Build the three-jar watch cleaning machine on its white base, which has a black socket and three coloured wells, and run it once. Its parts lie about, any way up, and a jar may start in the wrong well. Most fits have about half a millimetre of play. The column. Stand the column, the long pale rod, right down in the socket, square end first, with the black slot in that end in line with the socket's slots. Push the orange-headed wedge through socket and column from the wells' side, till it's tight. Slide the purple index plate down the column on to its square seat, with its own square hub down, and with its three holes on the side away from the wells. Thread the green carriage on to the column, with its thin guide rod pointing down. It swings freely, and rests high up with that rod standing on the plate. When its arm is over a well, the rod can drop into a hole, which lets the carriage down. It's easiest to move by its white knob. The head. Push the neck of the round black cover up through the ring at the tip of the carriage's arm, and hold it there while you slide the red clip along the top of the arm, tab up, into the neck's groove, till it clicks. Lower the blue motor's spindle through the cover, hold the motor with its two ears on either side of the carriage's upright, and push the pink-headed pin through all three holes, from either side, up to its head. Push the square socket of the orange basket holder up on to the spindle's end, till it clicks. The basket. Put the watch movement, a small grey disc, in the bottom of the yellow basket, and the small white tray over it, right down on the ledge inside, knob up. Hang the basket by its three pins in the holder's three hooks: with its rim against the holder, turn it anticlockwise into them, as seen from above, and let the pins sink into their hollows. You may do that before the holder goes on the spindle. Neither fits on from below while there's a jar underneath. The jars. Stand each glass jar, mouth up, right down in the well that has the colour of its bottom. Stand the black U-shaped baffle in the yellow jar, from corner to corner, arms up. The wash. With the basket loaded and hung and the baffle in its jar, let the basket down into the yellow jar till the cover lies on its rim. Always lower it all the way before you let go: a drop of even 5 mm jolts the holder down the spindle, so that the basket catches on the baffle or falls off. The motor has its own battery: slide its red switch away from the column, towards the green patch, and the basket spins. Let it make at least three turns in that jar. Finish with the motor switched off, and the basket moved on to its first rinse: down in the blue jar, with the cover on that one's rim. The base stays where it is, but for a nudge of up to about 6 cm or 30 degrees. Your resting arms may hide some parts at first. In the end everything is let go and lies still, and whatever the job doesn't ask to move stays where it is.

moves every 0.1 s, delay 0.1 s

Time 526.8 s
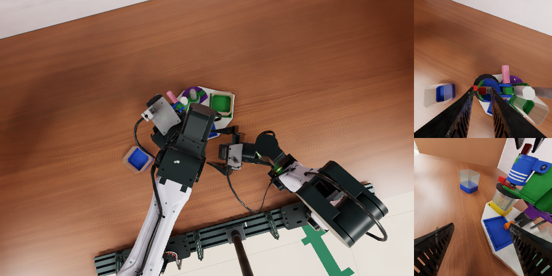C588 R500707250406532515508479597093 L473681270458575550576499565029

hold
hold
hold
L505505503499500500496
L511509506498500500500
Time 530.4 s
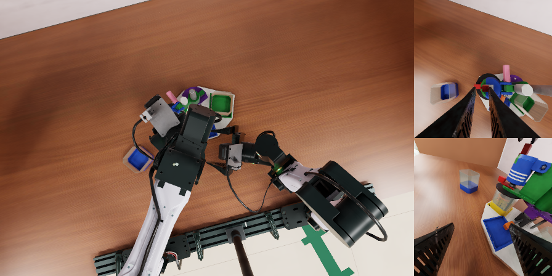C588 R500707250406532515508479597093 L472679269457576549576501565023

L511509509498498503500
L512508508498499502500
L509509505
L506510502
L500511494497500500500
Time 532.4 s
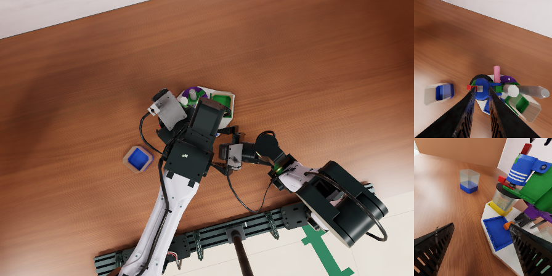C588 R500707250406532515508479597093 L476679272457575550576501565023

L500511500497500500500
L501511500497501500500
L502511500497501500500
L502511499496501500500
L501511499496501501500
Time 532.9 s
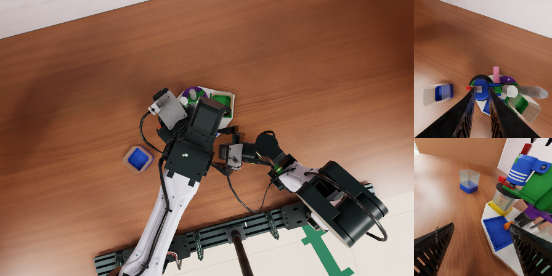C588 R500707250406532515508479597093 L476679273457575550576501565023

L501511499496501501500
L501511498496500500500
L501511498497500500500
L500511498497500500500
L500511498496500501500
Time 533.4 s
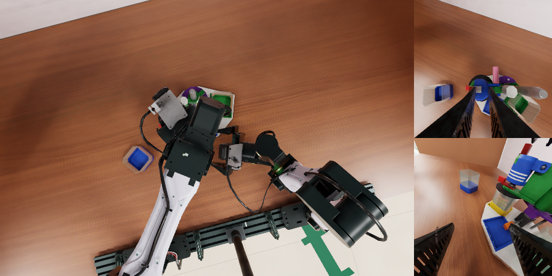C588 R500707250406532515508479597093 L476679273457575550576501565023

L500511498496500501500
L500511498497500500500
L500511498496500500500
L500511497496500501500
L501511498497500501500
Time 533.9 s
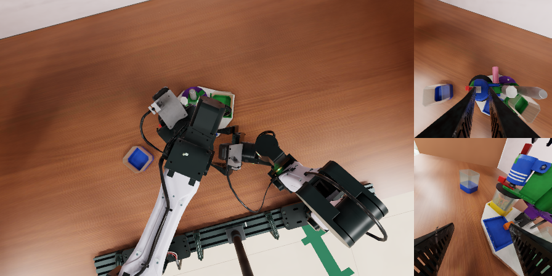C588 R500707250406532515508479597093 L476679273457575550576501565023

L500511498496500501500
L499511498496500500500
L499511498497500500500
L500511497496500501500
L501511497496500501500
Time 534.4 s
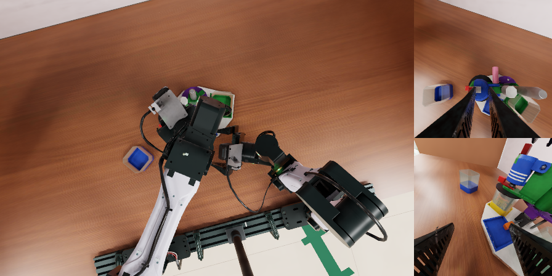C588 R500707250406532515508479597093 L476679273457575550576501565023

L500511497496500500500
L499511498496500500500
L500511497496500500500
L501511497496501501500
L500511497497500500500
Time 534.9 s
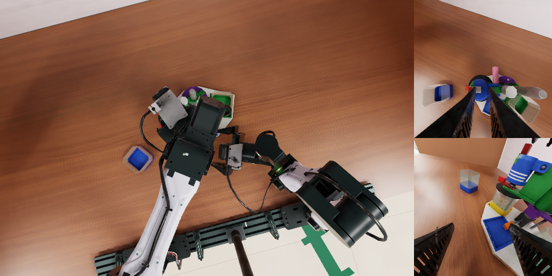C588 R500707250406532515508479597093 L476679273457575550576501565023

L500511497496500500500
L500511497496500501500
L500511497496500501500
L500511497496500500500
L500511498497500500500
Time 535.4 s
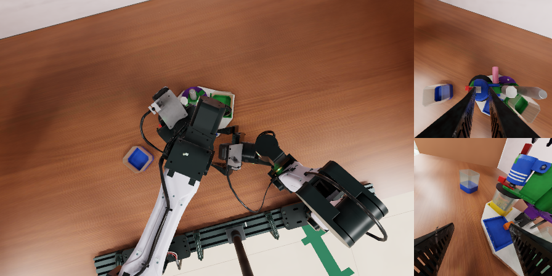C588 R500707250406532515508479597093 L476679273457575550576501565023

L500511497496500500500
L500511497496500501500
L500511497497500501500
L500511498496500500500
L499511497496500501500
L500511497496500501500
L500511497496500500500
L500511498497500500500
L500511497496500501500
L500511497496500501500
L500511498496500500500
L499511498496500500500
L500511497496500500500
L501511497496501501500
L500511497496501501500
L500511497496500500500
L500511497496500500500
L500511497497500500500
L500511497497500500500
L500511497496500501500
L500511497496500501500
L500511497496500500532
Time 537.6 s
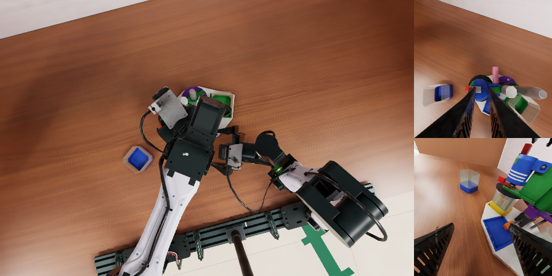C588 R500707250406532515508479597093 L476679273457575550576501565023

L500511497496500500532
L500511497497500500515
L500510497497500501500
L499510497497500501500
L499510497497500501500
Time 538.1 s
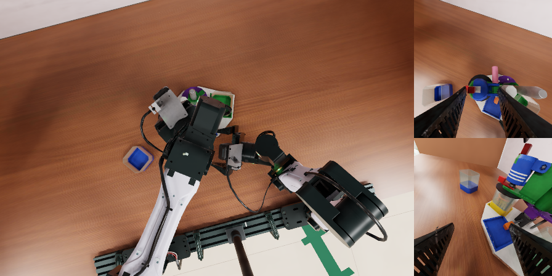C588 R500707250406532515508479597093 L477679273457575550577501564054

L499510497497500501500
L499510497497500501500
L498510497497500501500
L498510497497500501500
L499509497497500501500
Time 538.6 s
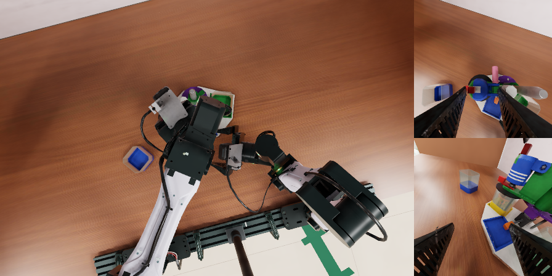C588 R500707250406532515508479597093 L477679273457575550577501564054

L499509497497500501500
L499508497
L499508497
L499507497
L499507497
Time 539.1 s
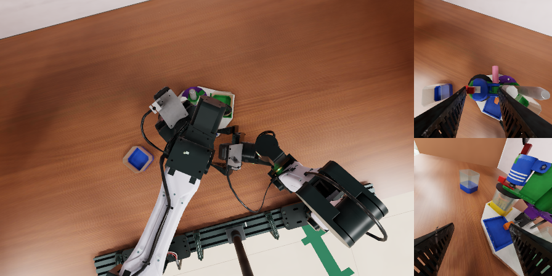C588 R500707250406532515508479597093 L477680273457576550577501564054

L499507497
L499507497
L499506497
L499505497
L499504497
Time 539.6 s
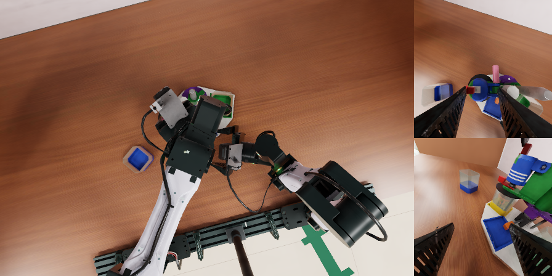C588 R500707250406532515508479597093 L477681273457576549577502564054

L499502498
hold
hold
L498501501501500498500
L497502503501499497500
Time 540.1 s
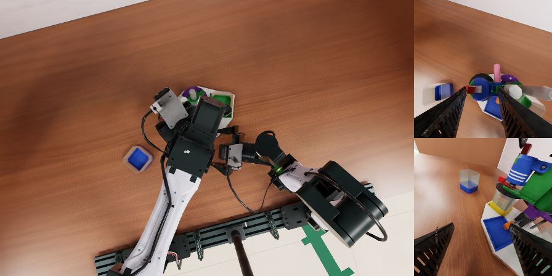C588 R500707250406532515508479597093 L476681273457576548577503564054

L497501503501499497500
L496498504502499498500
L497497504502499498500
L497497503
L496497503
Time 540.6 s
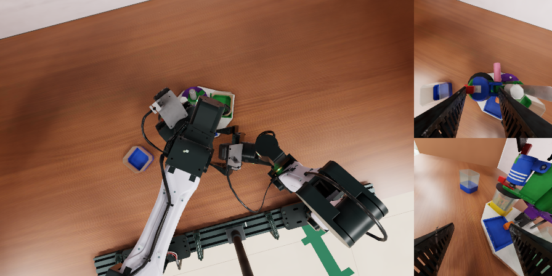C588 R500707250406532515508479597093 L477682273458577548577502564054

L496497503
L496497503
L496497503
L496496503
L497497502
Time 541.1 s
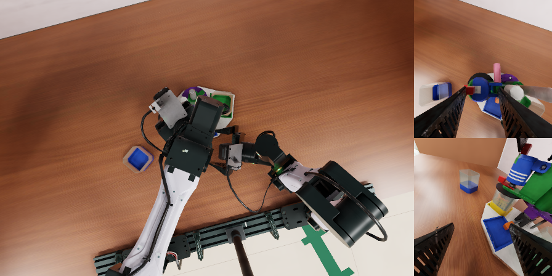C588 R500707250406532515508479597093 L476682273459577548576501565054

L499497501
L499497501
L499497501
L499497501
L499497501
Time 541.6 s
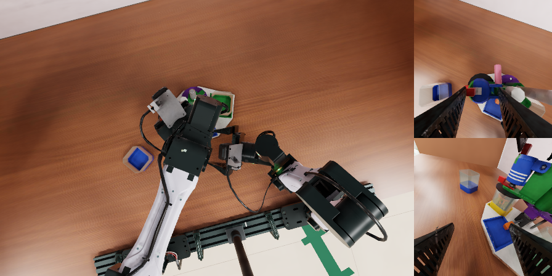C588 R500707250406532515508479597093 L476682273458577548576501565054

L499497501
L499497501
L500497500
L500497500
L500497500
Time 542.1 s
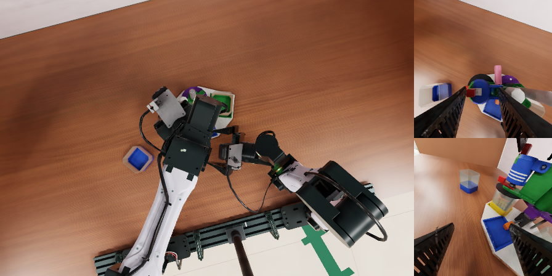C588 R500707250406532515508479597093 L476682273458577548576501565054

L500497500
L500497500
L500497500
L500498500
L500498500
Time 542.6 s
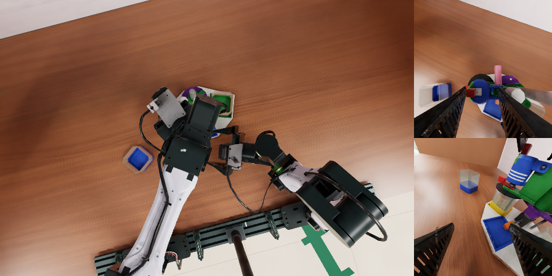C588 R500707250406532515508479597093 L476682273458577548576501565054

L500498500
L500498500
L500498500
L500498500
L500498500
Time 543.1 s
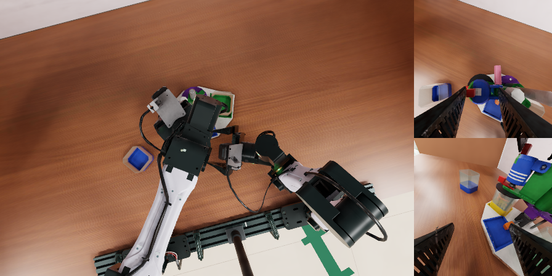C588 R500707250406532515508479597093 L476682274459577548576500565054

L500498500
L500498500
L500498500
L500498500
L500498500
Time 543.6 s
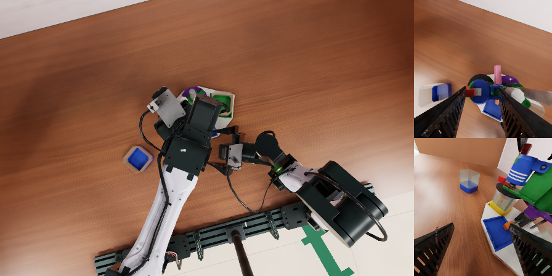C588 R500707250406532515508479597093 L476682274459577548576500565054

L500498500
L500498500
hold
hold
hold
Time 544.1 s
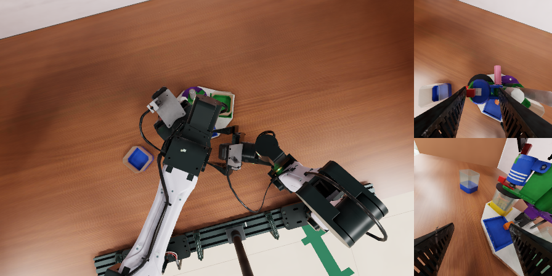C588 R500707250406532515508479597093 L476682274459577548576500565054

hold
hold
hold
hold
hold
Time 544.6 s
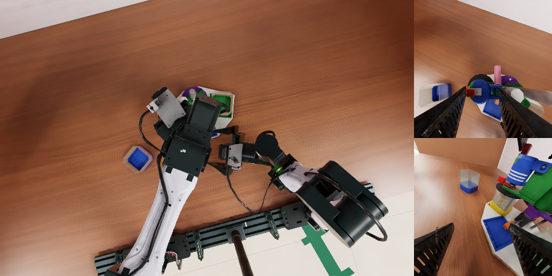C588 R500707250406532515508479597093 L476682274459577548576500565054

hold
hold
hold
hold
hold
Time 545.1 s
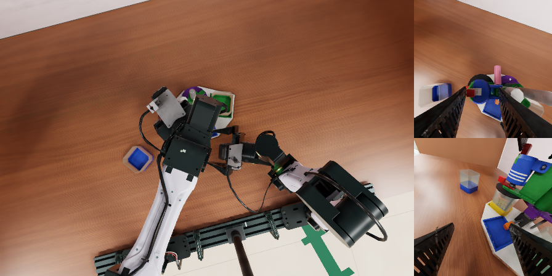C588 R500707250406532515508479597093 L476682274459577548576500565054

hold
hold
hold
hold
hold
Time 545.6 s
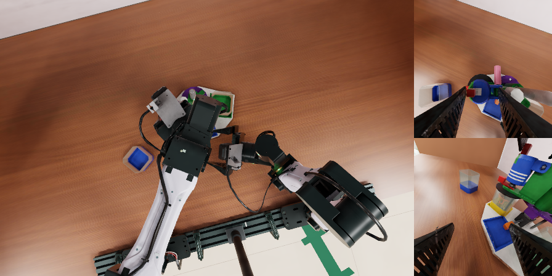C588 R500707250406532515508479597093 L476682274459577548576500565054

hold
hold
hold
hold
hold
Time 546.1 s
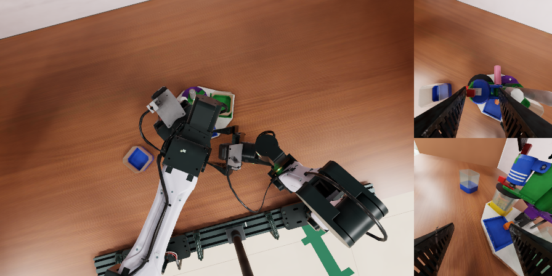C588 R500707250406532515508479597093 L476682274459577548576500565054

hold
hold
hold
hold
hold
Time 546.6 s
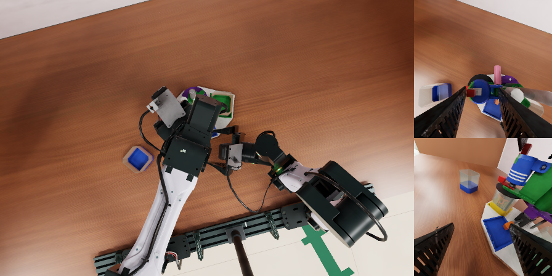C588 R500707250406532515508479597093 L476682274459577548576500565054

hold
hold
hold
hold
hold
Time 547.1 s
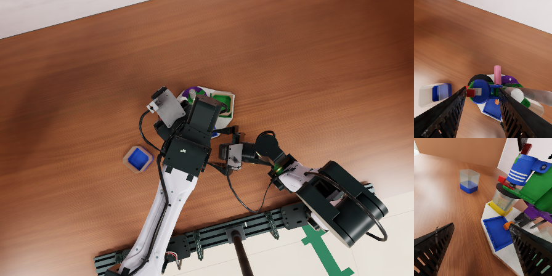C588 R500707250406532515508479597093 L476682274459577548576500565054

hold
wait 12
L500500500500500500460
L500500500500500500460
L501500500500500500480
L503500501
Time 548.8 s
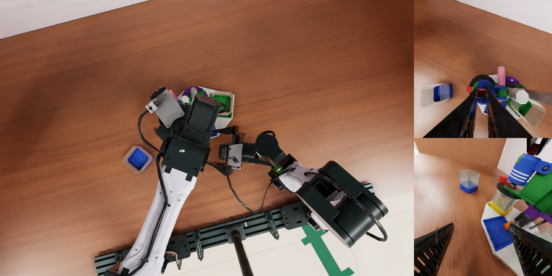C588 R500707250406532515508479597093 L475682273458577548576501565015

L504501501
L504501501
L504501501
L504501501
L504501501
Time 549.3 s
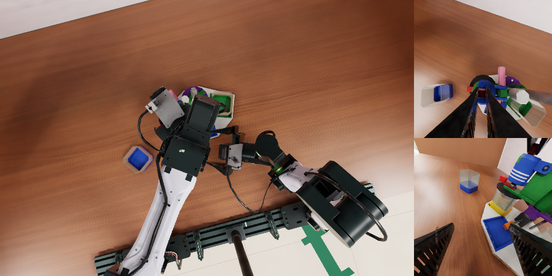C588 R500707250406532515508479597093 L475682273458577548576501565014

L504501501
L503501501
L502501501
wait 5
R501500499497507500492 L501500501500500499527
R502499499495513500492 L501500501500500499527
R502500501492522500485 L499500499500500501513
R503498506490528500489 L498500498
R499494514490533502483 L496500497
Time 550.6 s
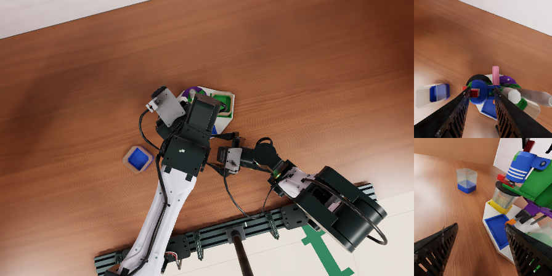C588 R499708249409533523518482597078 L476682274461577549576498565040

R497489521490536503488 L495500496499499503500
R499491521490538503483 L495500496499499503500
R500488522491539505488 L495500496499499503500
R501486522492539506487 L495500496499499503500
R503486521492539506492 L495500497499499503500
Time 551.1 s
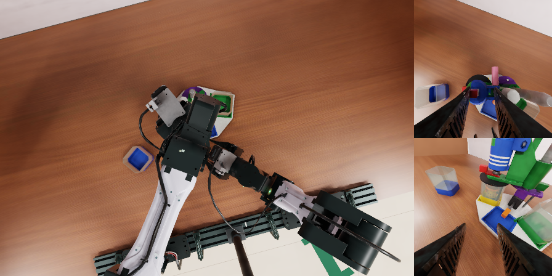C588 R497708251425542551552492585051 L476682275461577550576497565040

R502484520493539507500 L502485492501499502500
R501481518493539508500 L508470487503499501500
R503486517494539507500 L498457490504496500520
R503490515495538507500 L483449496506492500520
R502492520497533509500 L462465502504487501509
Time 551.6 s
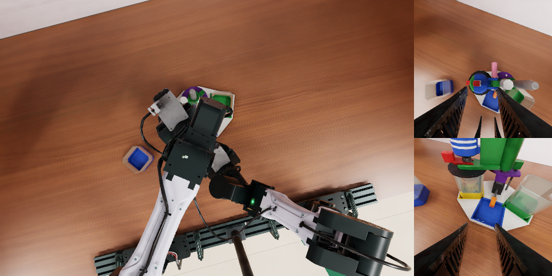C588 R498710255455554571583495556045 L478675271461578549576498565055

R500498524499528509500 L446484506501483502500
R499502522500518507500 L446507500498484503500
R497504519500510505500 L456521496498487504500
R499502514501506504500 L471528494496492504500
R498499511501504503500 L477526492495494504500
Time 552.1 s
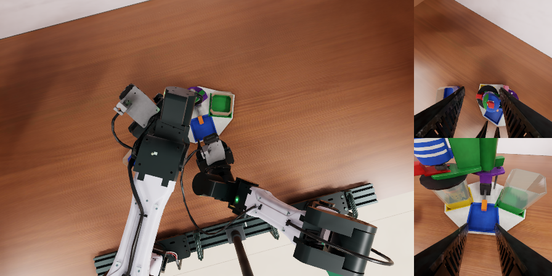C588 R498711260470554579594500535045 L463671273453577544564495577059

R498499507501503502500 L483515494497496503500
R499499506501503501500 L488510494497497503500
R499499506501503501500 L490507494497498503500
R499499506501503501500 L491506495497498503500
R499499506501503501500 L491506495497498503500
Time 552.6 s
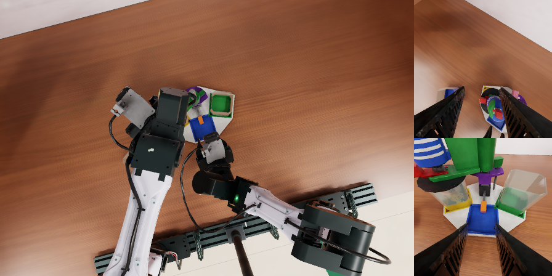C588 R498711261470554579594501535045 L460674272452577542562496578059

R499499506501503501500 L491506495497498503500
R499498506501503501500 L491506495497498503500
R500498505 L491506495497498503500
R500499503 L492506495497499503500
L495505496497499502500
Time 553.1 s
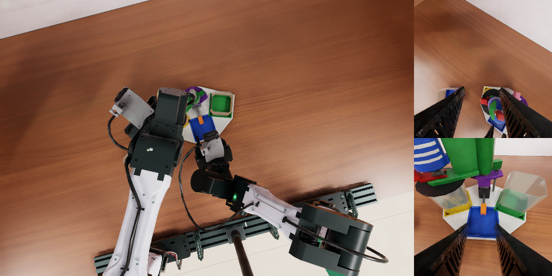C588 R497710262471553580594502533045 L459675272451577541561497579059

L497503497
L498503498
L498502499
L498502499
L498502499
L499502499
L499502499
L499502499
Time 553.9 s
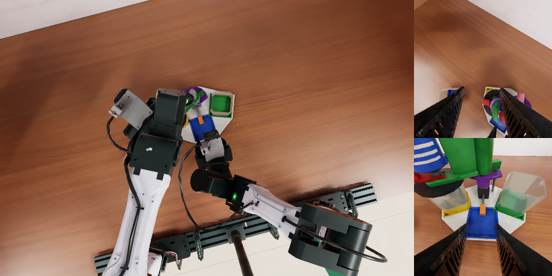C588 R497710263472553580595502532045 L458675271450577540561499579059

L499502499
L499502499
L499502499
L499502499
R497505508500501500485 L499502499
R494510517501502499485 L499502500
R494514521501501498493
R494514518
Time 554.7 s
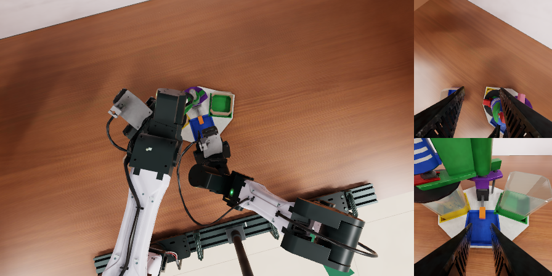C588 R496712267474552581596502529031 L458675271450577539561499579059

R495511513501498498500
R493509509500497498500
R494506504499496498500
R495504500499496499500
R495502498499496499500
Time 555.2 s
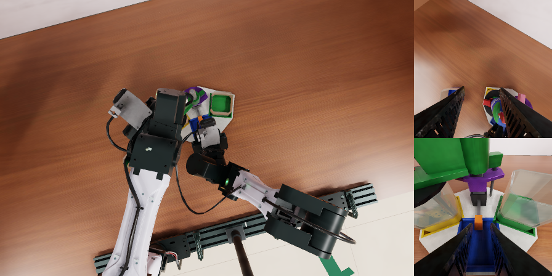C588 R495716273476551583596500527031 L458675271450577539561499579059

R496503497499496499500
R496503497498497499500
R496503497498497499500
R496503497498497499500
R497503496498497499500
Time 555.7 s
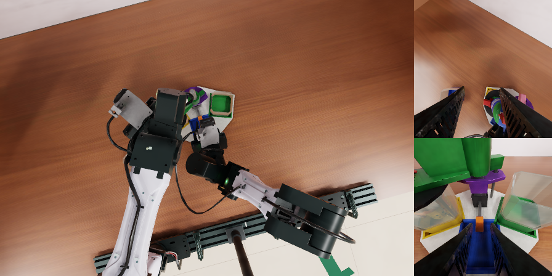C588 R495716273476550583596501528031 L458676271450577539561500579059

R498504496498497499500
R497503496499497499500
R497503496499497499500
R497504496498497499500
R497504496498497499500
R497504495498495499500
R496505494498494499500
R496506494498495499500
R498507494498495498500
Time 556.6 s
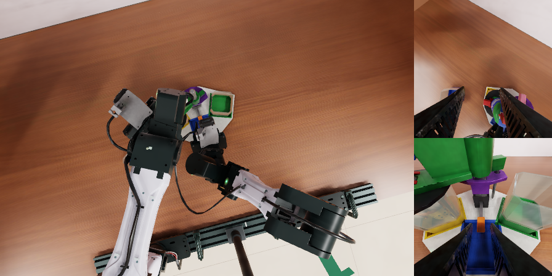C588 R494715273475550583596501528031 L458676271450577539561500579059

R500506496498497498500
R501504497499498498500
R501504497
R501504497
R501504497
R501504497
R501504497
R501504497
R501503497
R501503497
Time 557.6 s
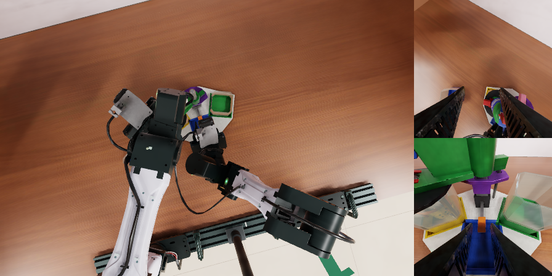C588 R494716273474550582596500529031 L458676271450577539561500579059

R501503497
R501503498
R501503498
R501503498
R501503498
R501503498
R502503498
R502502498
R502502498
R502502498
R502502498
R502502498
R502502498
R502502498
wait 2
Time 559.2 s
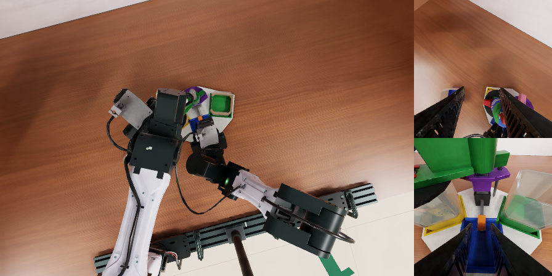C588 R494716272474551582595500530031 L458676271450577539561500579059

hold
R500499500499500500476
R500499500500500501476
R498498500500500501491
R498498500500500501495
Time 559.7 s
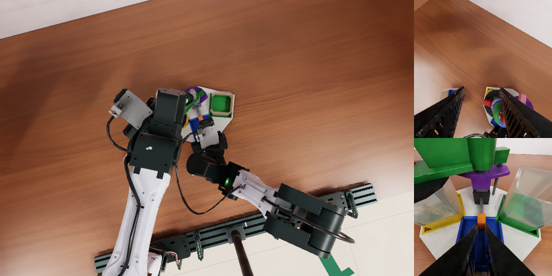C588 R495717272475552582595499530012 L458676271450577539561500579059

R498497501500500501495
R498497501500500501495
R498497501
R498497500
R498497500
R498497500
R498497500
R498497501
R498497501
R498497500
R498497500
R498497500
R498497501
R498498501
R498498500
R498497500
R498498500
R498497501
R498497501
R493488504500501504490
R487477507499502507490
R487477507497502506490
R488478508497503507490
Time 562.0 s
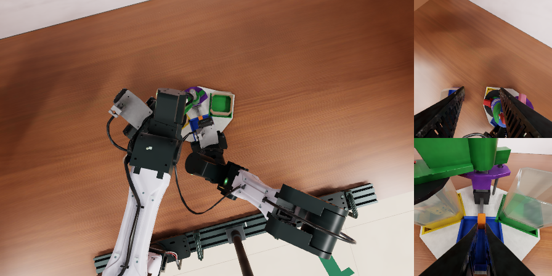C588 R495717272476554581595498530012 L458676271450577539561500579059

R488478509497503507490
R488479509497502507490
R488485512499501506490
R489492514500500504490
R489493516501500503490
